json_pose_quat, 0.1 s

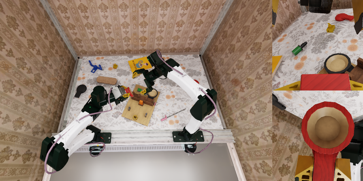R 261 17 266, -11 75 -65, -83 -43 -35, 92. L 229 86 240, 48 -85 -21, -87 -42 -25, 29. Camera -169 16 958, 49 2 -87, -1 -100 -3
{"right": {"position": [0.261, 0.017, 0.266], "rotation": [0.340, -0.811, 0.411, 0.240], "gripper": 0.092}, "left": {"position": [0.229, 0.086, 0.240], "rotation": [0.244, 0.616, -0.477, 0.577], "gripper": 0.029}}

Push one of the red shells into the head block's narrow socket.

{"right": {"position": [0.262, 0.024, 0.261], "rotation": [0.341, -0.809, 0.409, 0.250], "gripper": 0.093}, "left": {"position": [0.231, 0.085, 0.269], "rotation": [0.226, 0.570, -0.481, 0.627], "gripper": 0.000}}
